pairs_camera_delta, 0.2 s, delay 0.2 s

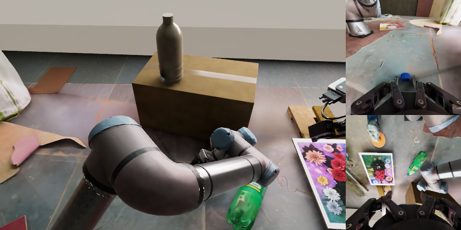R 388 54 557, 8 31 95, -100 0 8, 88. L 67 275 939, -66 65 39, -23 -66 72, 48. Camera 866, -5 -72 -69

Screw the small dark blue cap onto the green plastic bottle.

L: position x=-3 y=-2 z=-2 rotation rx=+2.9 ry=+8.2 rz=-8.8 grip=+17
